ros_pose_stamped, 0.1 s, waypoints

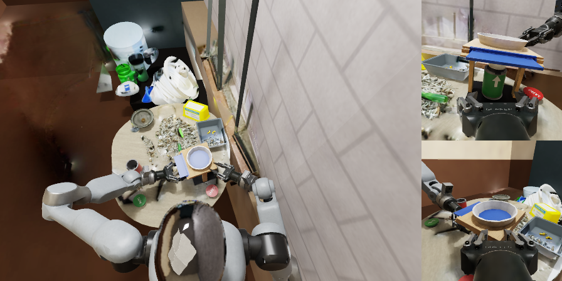R 388 -57 183, 52 76 -39, 83 -56 1, 37. L 406 97 79, 29 -91 -31, -93 -35 15, 87. Camera -13 -34 1281, 45 -1 -89, -2 -100 1
right_pose: {position: {x: 0.3880, y: -0.0573, z: 0.1829}, orientation: {x: -0.735, y: -0.391, z: -0.492, w: 0.256}}
right_gripper: {position: 0.0368}
left_pose: {position: {x: 0.4061, y: 0.0966, z: 0.0794}, orientation: {x: 0.688, y: -0.426, z: 0.446, w: 0.381}}
left_gripper: {position: 0.0867}

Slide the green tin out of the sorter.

right_pose: {position: {x: 0.3859, y: -0.0573, z: 0.1769}, orientation: {x: -0.743, y: -0.389, z: -0.481, w: 0.255}}
right_gripper: {position: 0.0364}
left_pose: {position: {x: 0.4082, y: 0.0936, z: 0.0787}, orientation: {x: 0.684, y: -0.437, z: 0.453, w: 0.368}}
left_gripper: {position: 0.0878}
